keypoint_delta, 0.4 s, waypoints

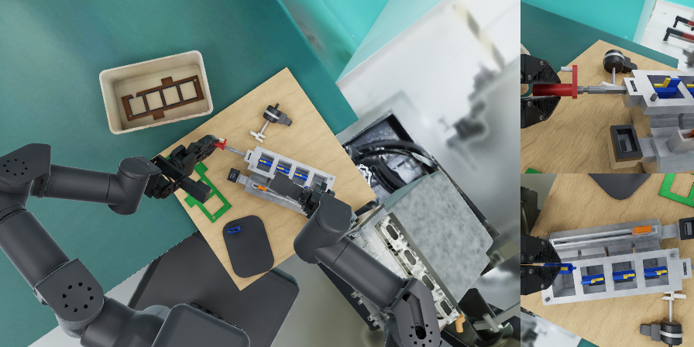R 139 1352 12, -1 99 12, 47 -10 88, 4. L -138 1434 156, 57 66 49, -26 70 -66, 16. Camera 1532, 0 100 5, 100 0 0

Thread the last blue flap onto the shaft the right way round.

R504508537532498473524502467 L499500500504490512496512491
